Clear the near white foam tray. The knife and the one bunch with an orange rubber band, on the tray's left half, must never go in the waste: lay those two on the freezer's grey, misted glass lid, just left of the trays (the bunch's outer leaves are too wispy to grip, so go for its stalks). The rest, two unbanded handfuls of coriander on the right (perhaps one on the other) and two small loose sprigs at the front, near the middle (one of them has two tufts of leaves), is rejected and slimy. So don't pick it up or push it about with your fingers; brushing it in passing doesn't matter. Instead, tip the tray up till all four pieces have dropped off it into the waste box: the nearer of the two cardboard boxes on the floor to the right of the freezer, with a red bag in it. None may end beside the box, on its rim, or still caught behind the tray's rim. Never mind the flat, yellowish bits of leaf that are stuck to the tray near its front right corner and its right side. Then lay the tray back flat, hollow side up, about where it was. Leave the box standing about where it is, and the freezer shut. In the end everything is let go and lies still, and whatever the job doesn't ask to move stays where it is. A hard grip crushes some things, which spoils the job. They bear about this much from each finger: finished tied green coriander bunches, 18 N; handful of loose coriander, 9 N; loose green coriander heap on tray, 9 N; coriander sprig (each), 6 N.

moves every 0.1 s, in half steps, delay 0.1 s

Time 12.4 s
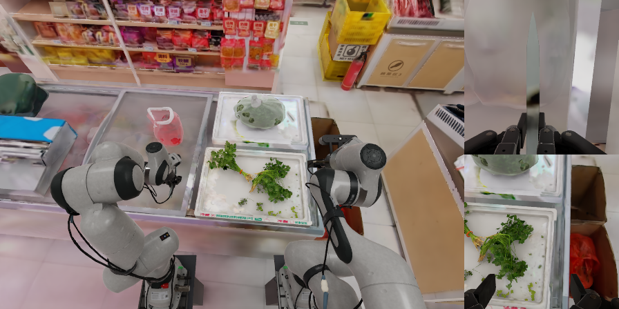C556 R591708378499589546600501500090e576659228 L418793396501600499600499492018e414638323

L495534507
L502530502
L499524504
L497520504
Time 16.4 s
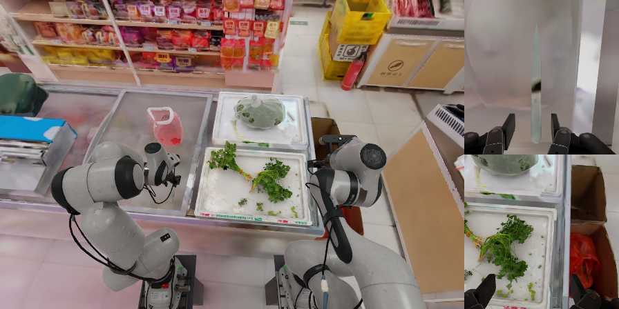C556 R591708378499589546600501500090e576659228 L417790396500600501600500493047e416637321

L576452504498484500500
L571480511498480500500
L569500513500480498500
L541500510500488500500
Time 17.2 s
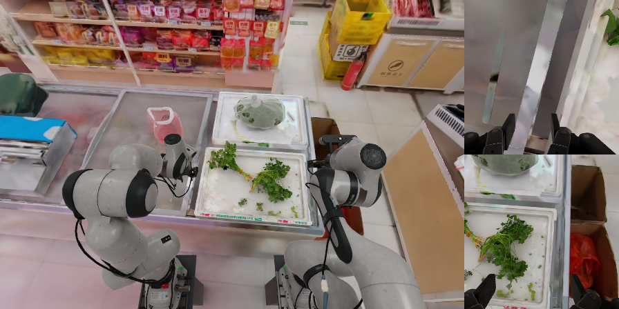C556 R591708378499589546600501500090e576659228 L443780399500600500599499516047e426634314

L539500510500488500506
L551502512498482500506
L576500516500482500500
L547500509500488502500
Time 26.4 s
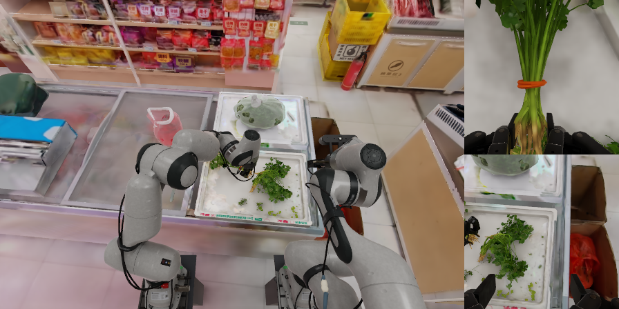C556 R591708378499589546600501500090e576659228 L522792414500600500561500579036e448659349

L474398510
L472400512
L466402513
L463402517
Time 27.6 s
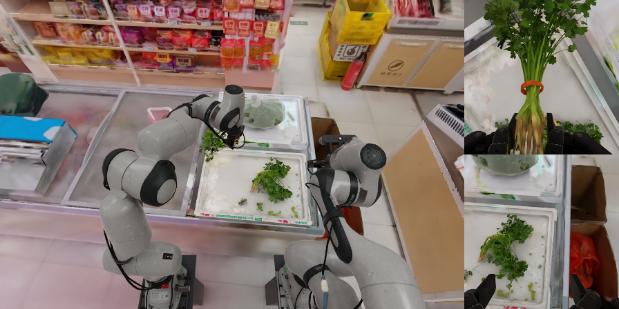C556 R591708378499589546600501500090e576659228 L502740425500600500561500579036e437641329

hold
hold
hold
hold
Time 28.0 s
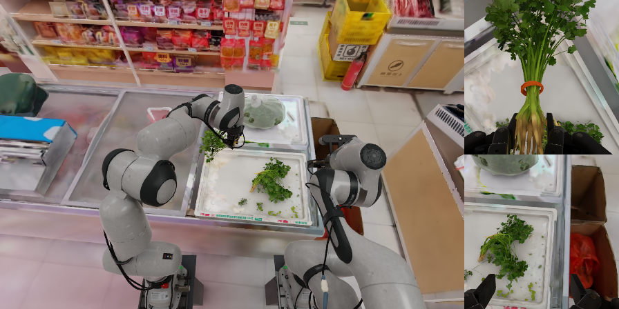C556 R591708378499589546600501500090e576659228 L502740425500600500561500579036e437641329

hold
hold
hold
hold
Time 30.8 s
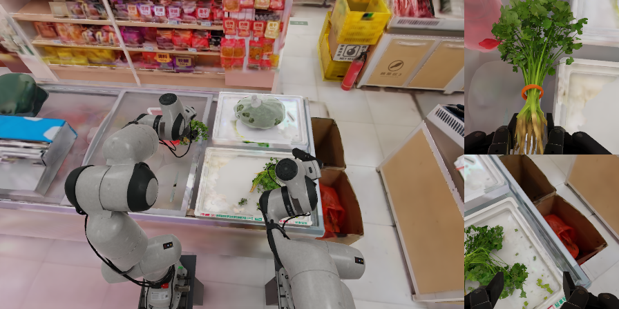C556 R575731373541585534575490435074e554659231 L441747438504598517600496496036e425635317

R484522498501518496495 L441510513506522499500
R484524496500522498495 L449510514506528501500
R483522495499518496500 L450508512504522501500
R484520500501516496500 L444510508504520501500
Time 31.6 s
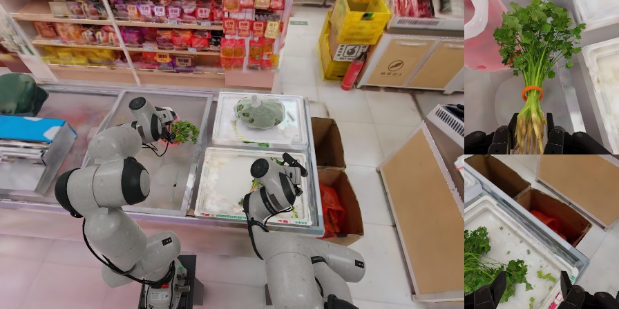C556 R568741371553582523555488417069e545655240 L416751440510597522593499463036e419635319

R483526493501518496500 L436514482504518501500
R488516498500512498500 L459510488502512500500
R490516496500512498493 L468510483502506498500
R489520494500516498493 L464514472502506500500
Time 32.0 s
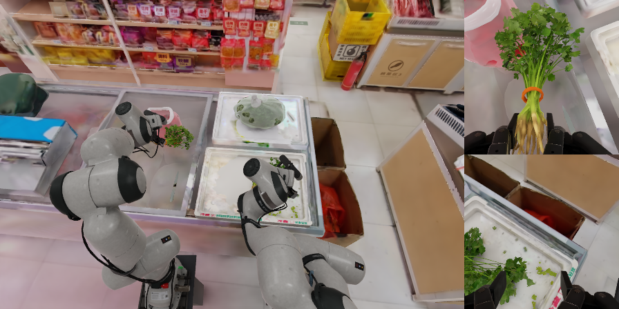C556 R566745370556581517545488412068e540654245 L405753437512597522588500453036e417635318

R481528493501518496495 L440520456502508500500
R488516498500512498500 L462510474
R490518496500512498500 L476510474
R487524492502516498500 L471514463
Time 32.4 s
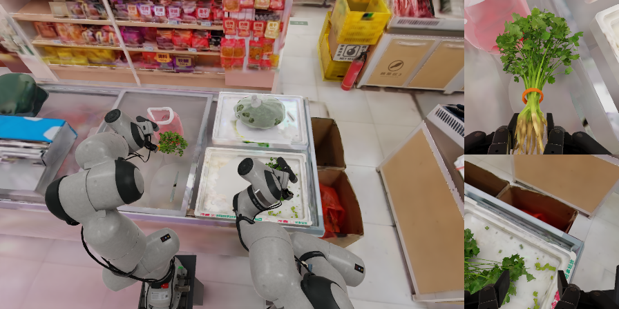C556 R564749369559580512535488407062e537653249 L396756431513597523587500450036e416635316

R481532491501518496500 L452520446
R490518496500512498500 L469512467
R490520496500512498500 L478512472
R487528490502516498500 L471520463
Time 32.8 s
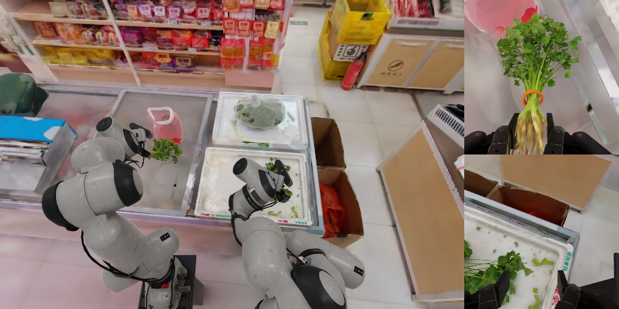C556 R562753367561579506525488404062e533652254 L389759423513597523587500450036e416634313

R482536487503518496500 L454528444
R490520496500512498500 L473518467
R491524493500510500494 L484520473
R490532486502514500494 L477528464
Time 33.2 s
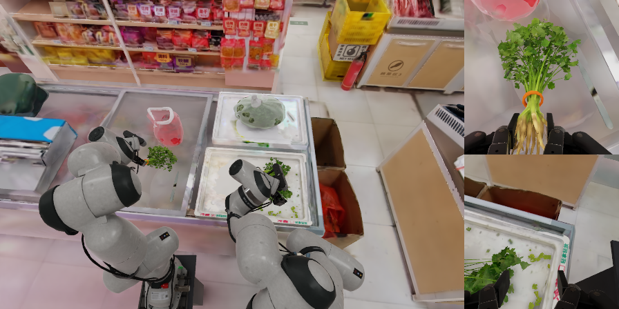C556 R560759365563578501515489402061e530652258 L382763414513597523587500450036e416633311

R487542482504518499500 L464540446
R491526493502510498500 L477524468
R491530491502508498500 L486528476
R493540483504512499500 L483540467
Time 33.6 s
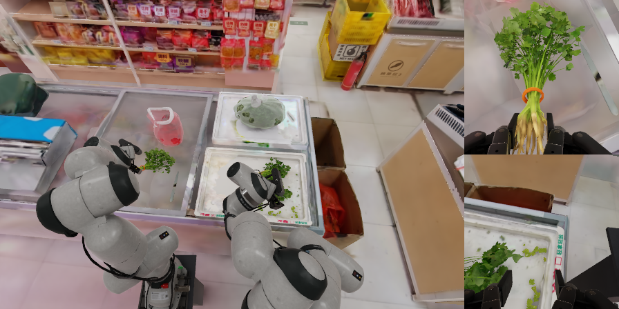C556 R558765363564577497506491401056e527652261 L377769406513596523587500450036e415633311

R492554474506516499500 L471558451
R496534487504508499500 L484540471
R498534486504506501500 L492538487
R499544480506508501500 L492550485
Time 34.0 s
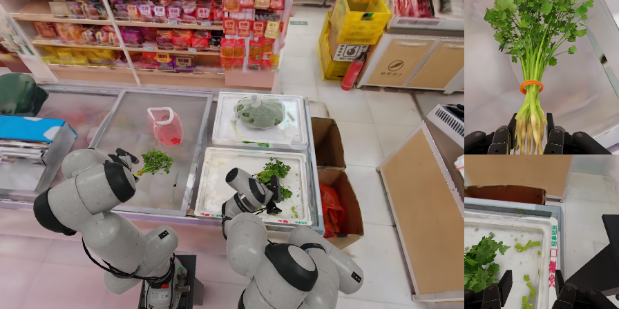C556 R557773359564576494498494400056e524654264 L372777399513597523587500450036e411635313

R502556474506508499500 L486570474
R501556482506504499500 L489574480
R498552486504504501500 L495562493
R500546490 L496554497
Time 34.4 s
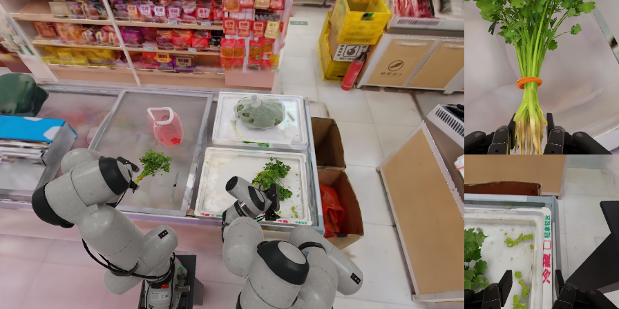C556 R557783354564576494493498400056e522655265 L370789394513597522587500450037e405638319

R501536494502504500500 L496546499
R498528498 L498536502e481520529
R498522498 L500532502e486518526
R500518500 L500526502
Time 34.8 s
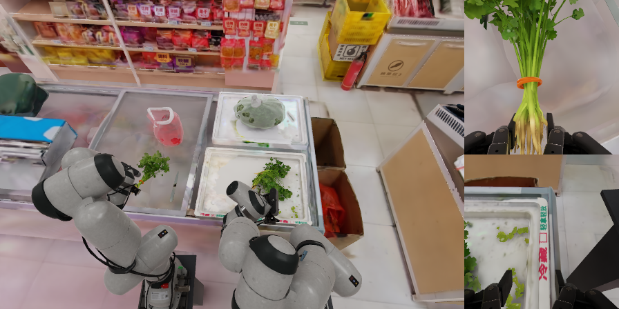C556 R557790353564577494491499400056e518657268 L369798392513597523587500450037e399642324

R500514500 L500522502
R500512500e488514496 L499516504
R498510500e488514496 L499514504
R500512502 L501516504
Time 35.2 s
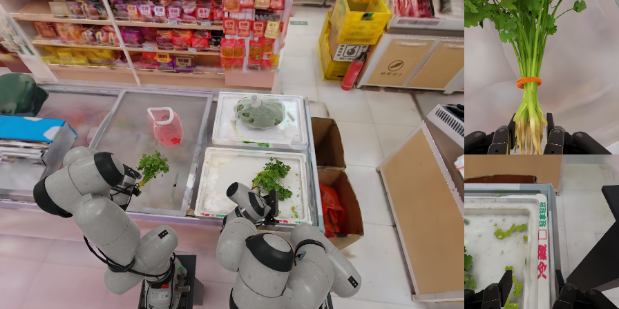C556 R557792352564577494491500400056e517659269 L369802392513597523586500450037e397644327

R500512500 L502518502
R500512502 L500518502
R500506502 L501510504
R498504502 L501504504
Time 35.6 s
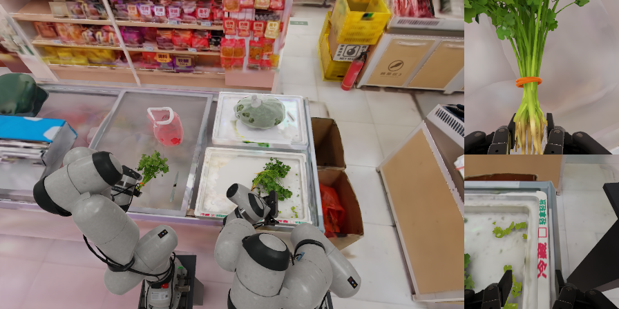C556 R557794352564577494491499400056e515660270 L368804392513597523587500450036e396646328

L501502504
L501502504
L501502504
L502502502
hold
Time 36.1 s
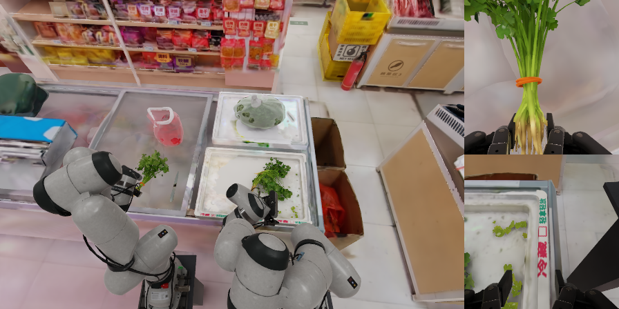C556 R557794352564577494491500400056e515660270 L369805392513596523587500450036e395646328

hold
hold
hold
R502506498 L500500500500500500525
R503510496 L500500500500500500525
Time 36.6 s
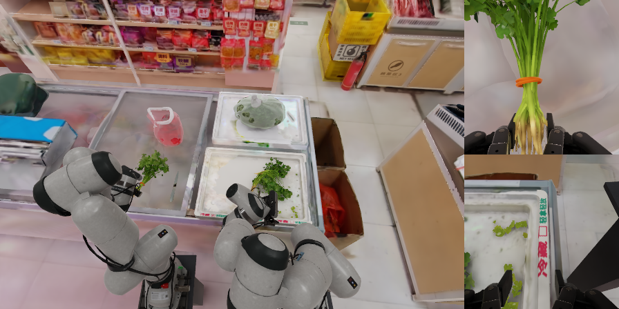C556 R557795352564577494491500400056e515661270 L369805392513596523586500450038e395646328

R505514497502500500500 L500500500500500500522
R502514498 L500494500500500500513
R502514498 L500488500
R500512498 L500486500
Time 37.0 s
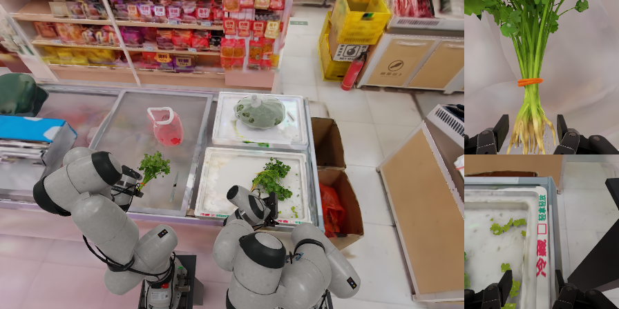C556 R557797352564577495491500400056e514662271 L369804393513596523586500450062e395646328

R500512500 L501484496
R498514500 L501486496
R500514500 L503486496
R500512502 L502484498
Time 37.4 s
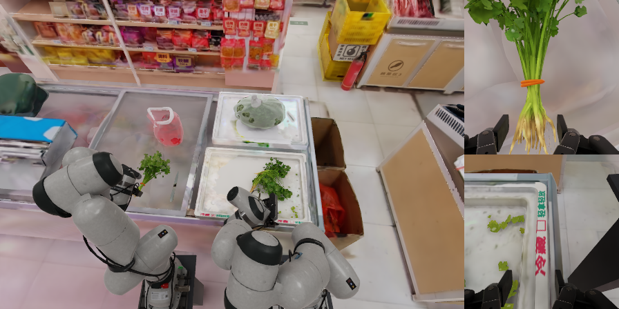C556 R557800352564577495491500400056e512663272 L368802393513596523586500450062e397644327

R500510500e490514498 L503484496
R498510500e490514496 L500484498
R500508500 L501486496
R498506500 L501486496
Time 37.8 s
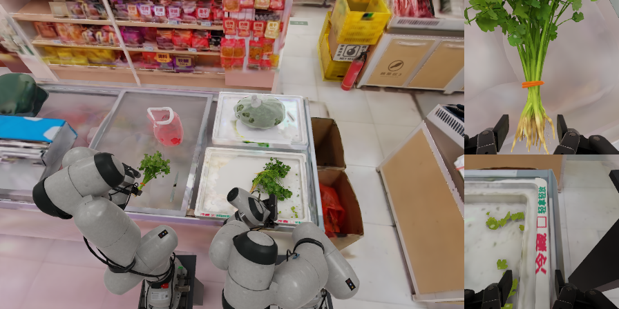C556 R557802352564577495491500400056e510665272 L368799393513596523586500450062e399643325

R500504500 L503486496
R500504500 L503484496
R500506500 L503486496
R498504500 L501486496
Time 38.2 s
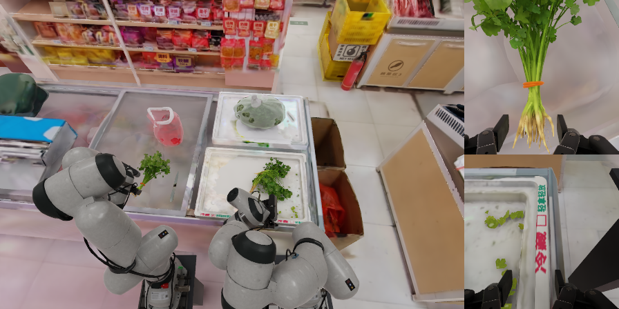C556 R557803352564577494491500400056e510666273 L369797393513596523586500450062e401641324

L500492498
L502496498
hold
hold
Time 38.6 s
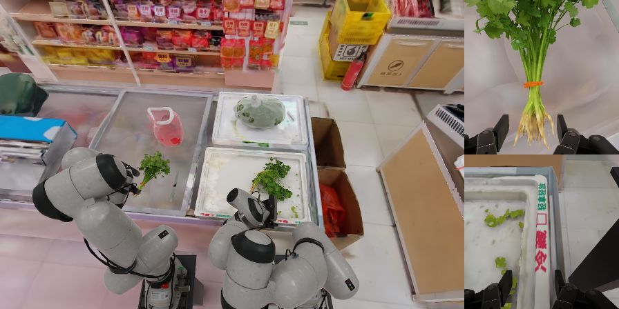C556 R557804352564577495491500400056e510666273 L369795393513596523586500450062e401641323

hold
hold
hold
hold
hold
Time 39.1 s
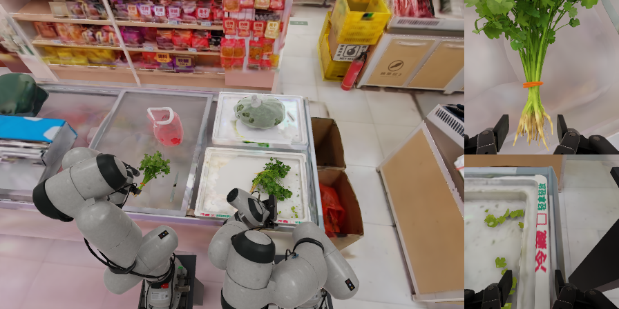C556 R557803352564577495491500400056e510666273 L369795393513596523586500450062e402641323

hold
hold
R500500500500500500460
R500500500500500500460
R500500500500500500460
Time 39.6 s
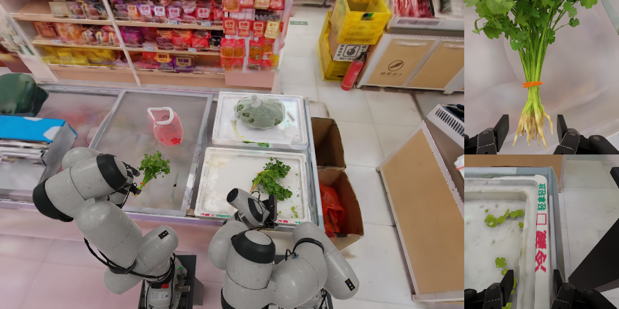C556 R557803352564577495491500400047e510666273 L369795392513596523586500450062e402640323

R500500500500500500460
R500500500500500500463
R500500500500500500463
R500500500500500500463
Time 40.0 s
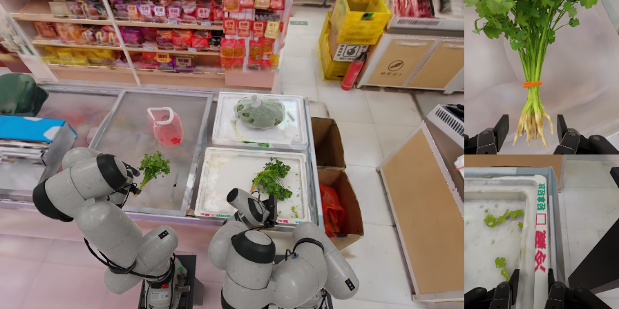C556 R557803352564577495491500400037e510666273 L369795392513596523586500450062e402640322

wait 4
R500494500 L497486495
R500486498 L493474493
R502464498 L488446488
R506448499 L486430484
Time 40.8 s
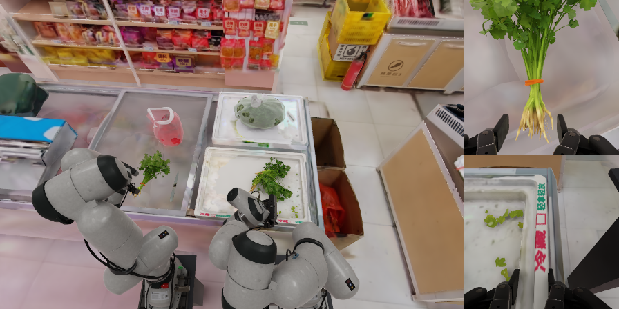C556 R557802352564577494491500400037e511665272 L368791392513596523586500450062e404638319

R509428493498502502490 L485420481
R512418490495502503490 L485424479
R512416488495504507490 L488452486
R513424484495504509490e555474448 L491472491
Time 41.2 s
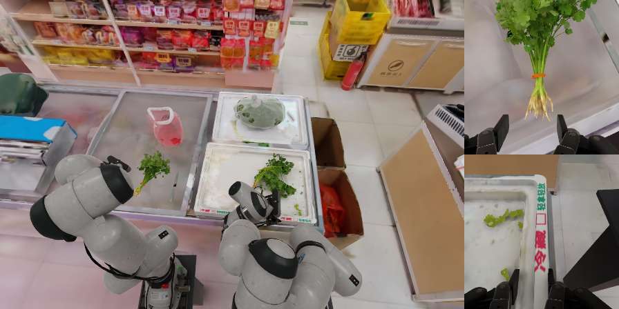C556 R558788350562578491489497401037e520657265 L365776388513596523586500450062e412633309

R513430482492506511490e545488446 L495486495
R502430486492512513490 L496490497
R488428488492518515490 L498494500
R483436491492516515490
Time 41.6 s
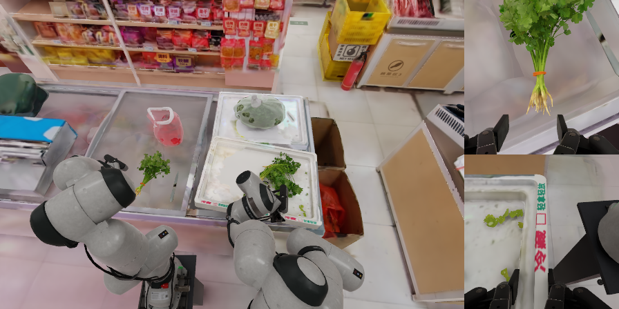C556 R560774346554582482482490402037e529653257 L364772387513596523586500450062e415632306

R486434496492516515490
R490430496492518515490
R492438499494516513490
R495442505496512514490
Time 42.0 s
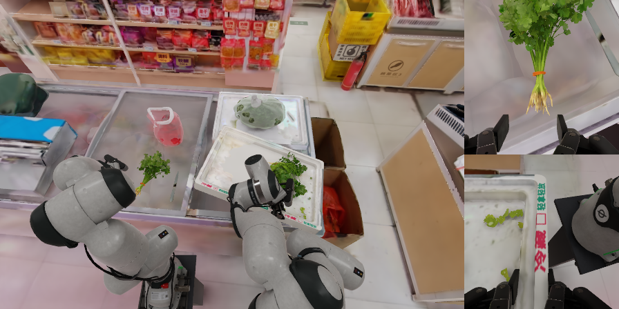C556 R557761344541586470471481406037e533651256 L364772387513596523586500450062e415632305

R499450504496510514490
R501448506496512514490
R499462508496508510490
R501472506497504508490
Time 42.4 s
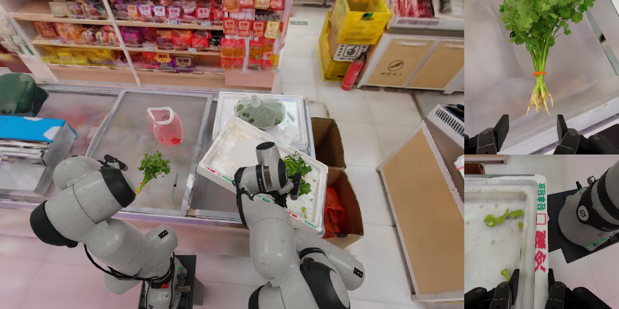C556 R557751345530588463465474410037e534649257 L364773387513596523586500450062e414632306

R501476504497504508490
R505476507499504506490
R503480507499504506490
R501482506499502504490
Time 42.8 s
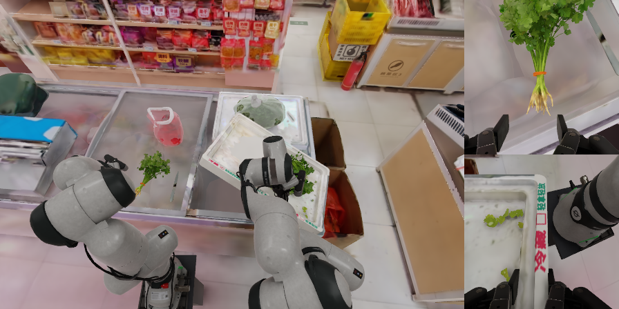C556 R557747345524589460463471412037e535648259 L364773387513596523586500450062e414632306

R501484504499502504490
R503486507499502504490
R503486505499502506490
R501486506
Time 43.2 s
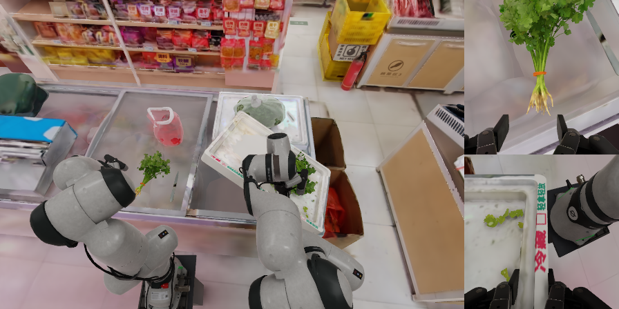C556 R558745345521589459462469413037e535648260 L364773387513596523586500450062e414632306

R499490506
R499496504
hold
hold
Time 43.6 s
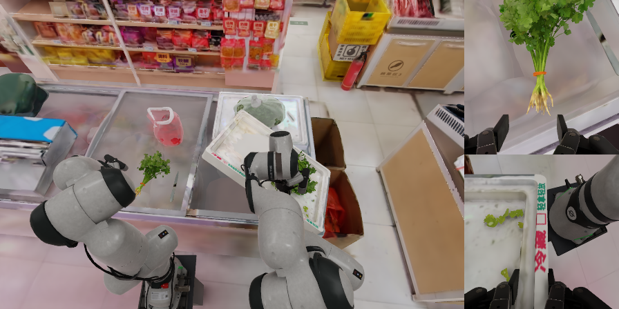C556 R558744346519589458462468413037e535647261 L364773387513596523586500450062e414632306

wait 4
R502494502500502502490
R504488503499504506490
R507478505498508510490
R509474505496508514490
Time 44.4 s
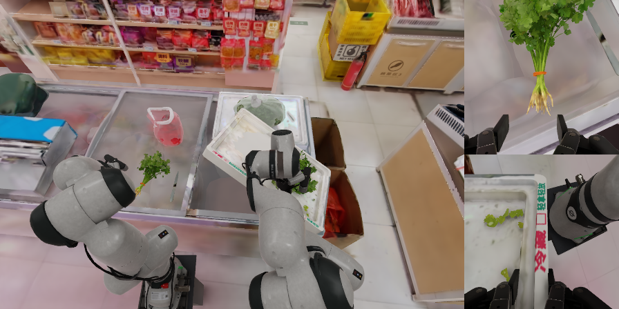C556 R559742347516590458461467414037e535647261 L364773387513596523586500450062e414632306

R511474508496508514490
R513474508496508514490
R515472508496506512490
R513470506496506514490
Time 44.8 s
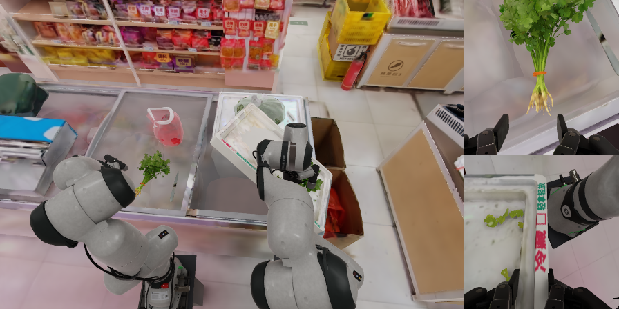C556 R561737348506590456459462417037e537644265 L364773387513596523586500450062e414632306

R515472508496506514490
R517472509498508514490
R517474507498506512490
R517472505498506514490
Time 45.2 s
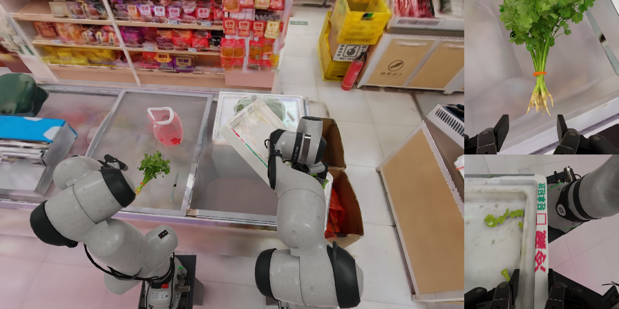C556 R565731350495589455459457420037e539641269 L364773387513596523586500450062e414632306

R519474505496506514490
R521476509496506514490
R523478510496506514490
R523478510498506514490
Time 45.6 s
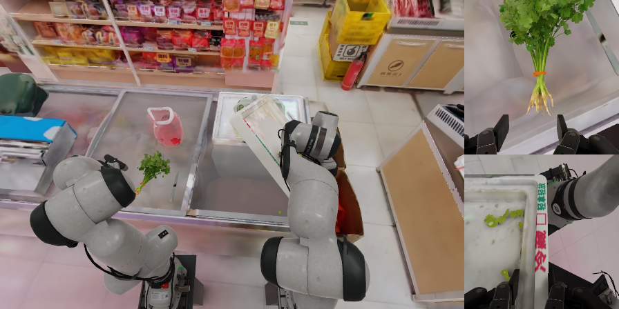C556 R569726351485587453460452422037e543639274 L364773387513596523586500450062e414632306

R527478510498506514490
R526480512498506514490
R526482512498506514490
R530482515498506514490
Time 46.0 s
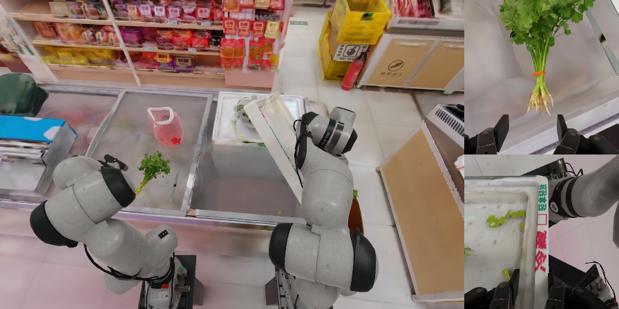C556 R574722353475585454461447425037e548636279 L364773387513596523586500450062e414632306

R534482513498508514490
R538484516498508514490
R542486515500508516490
R544490515500508516490
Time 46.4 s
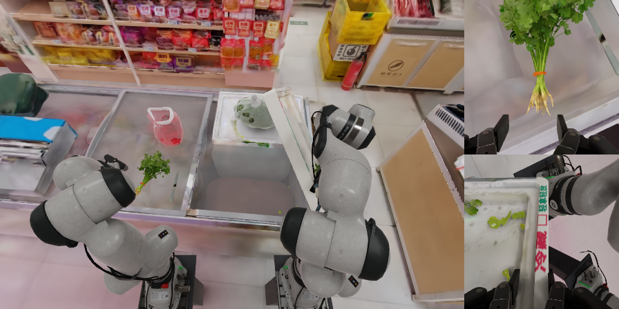C556 R581719356464582455462443427037e555633286 L364773387513596523586500450062e414632306

R547492513499510518490
R548492514499508518490
R551494512499508520490
R555496511499508520490
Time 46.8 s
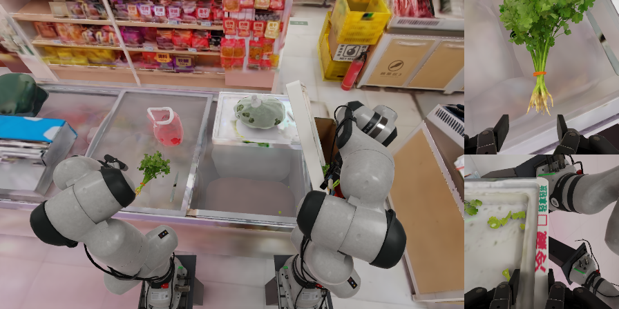C556 R591718359451577458464439429037e565631293 L364773387513596523586500450062e414632306

R558506507499506520490
R560512507501506520490
R558524507501504520490
R560532507501504520490
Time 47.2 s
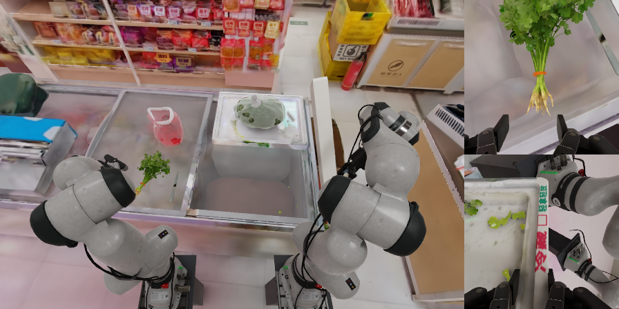C556 R603719360439569462469435431037e578631300 L364773387513596523586500450062e414632306

R546532505500502516490
R545532507502502516490
R550532506503502517490
R560538507501502520490
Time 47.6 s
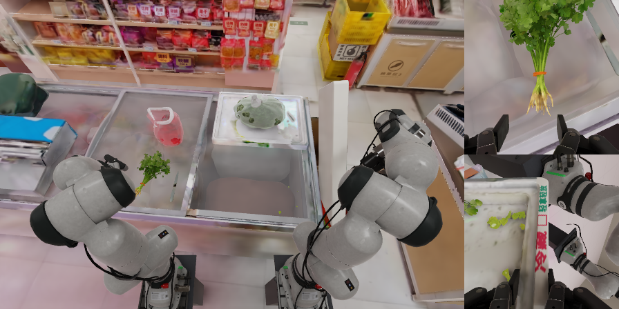C556 R612725361432563463475433430037e591633306 L364773387513596523586500450062e414632306

R540526504500502514490
R542514504502502514490
R550504504503504517490
R570512503502506525490
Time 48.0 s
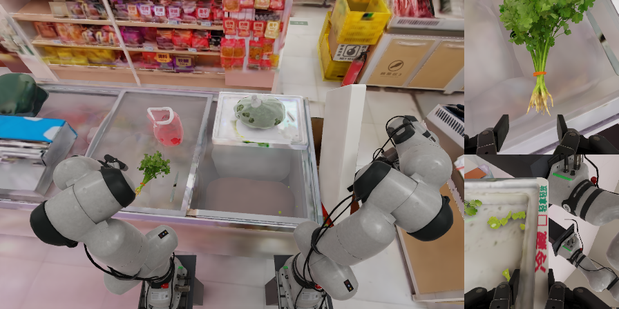C556 R623731362424555466481432429037e606639312 L364773387513596523586500450062e414632306

R577516502503512531490
R568502502504514529490e579560526
R546490501503512521490e544538517
R537500496505514519490
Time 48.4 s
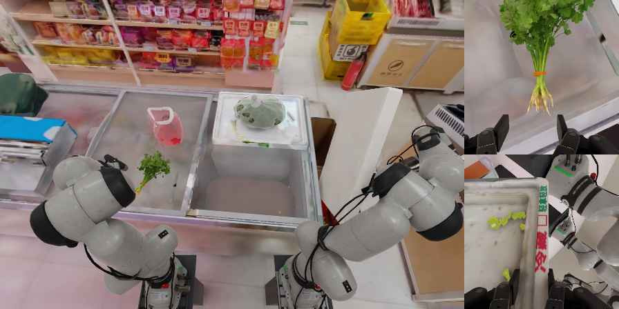C556 R638733362412541475488431429037e622650315 L364773387513596523586500450062e414632306

R533510493507520523490
R542516478510530530490
R536518475510530528490
R512512490506516515490
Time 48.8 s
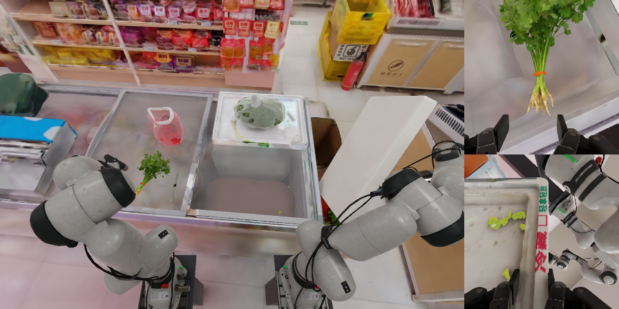C556 R646735359404526493487433427037e631656313 L364773387513596523586500450062e414632306

R501508494505510509490
R500508490505510509490
R503514482506516513490
R504514484504514511490
